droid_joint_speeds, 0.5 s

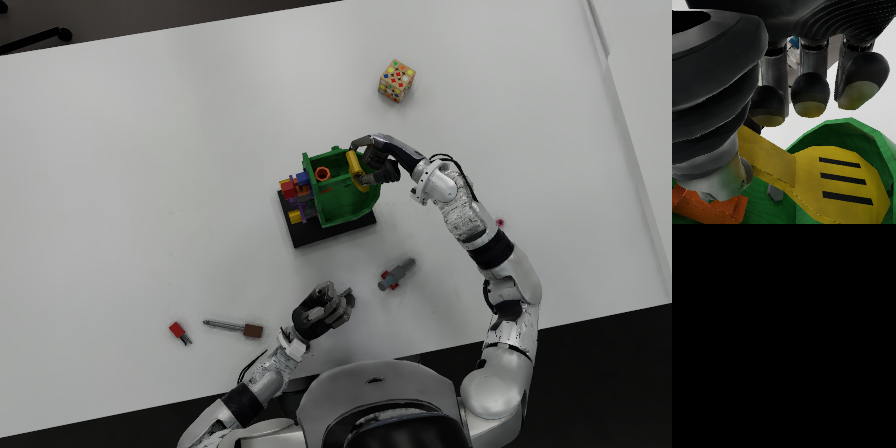R joints -47 -43 32 6 17 28 27, 388 -35 186, -13 86 -50, -99 -15 -1, 21, tips -8 -81 132, -9 -116 132, 2 -77 89, 16 -82 84, 33 -86 75. L joints 5 43 -58 -21 -96 -18 -40, 178 48 193, -3 -16 99, 69 -72 -10, 12, tips -3 83 131, -6 108 130, 3 80 84, 18 83 80, 32 84 73. Camera 136 38 864, 24 -4 -97, -17 -99 0

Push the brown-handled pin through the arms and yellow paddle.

[-0.05, 0.00, 0.02, -0.04, -0.01, 0.10, 0.00, 0.95, 0.000, 0.000, 0.000, 0.000, 0.000, 0.000, 0.000, 0.000, 0.000, 0.000, 0.000, 0.000, 0.000, 0.000, 0.000, 0.00, 0.00, 0.00, 0.00, 0.00, 0.00, 0.00, 0.81, 0.000, 0.000, 0.000, 0.000, 0.000, 0.000, 0.000, 0.000, 0.000, 0.000, 0.000, 0.000, 0.000, 0.000, 0.000]
